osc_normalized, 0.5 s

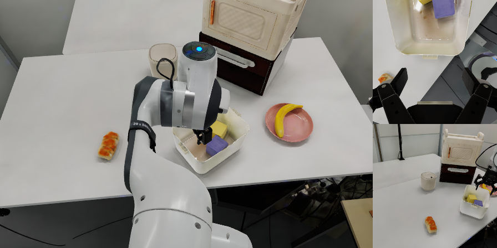R 322 12 242, 6 5 -100, -82 -56 -8, 89. Camera -123 36 944, 56 -1 -83, -3 -100 -1

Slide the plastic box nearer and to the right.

done
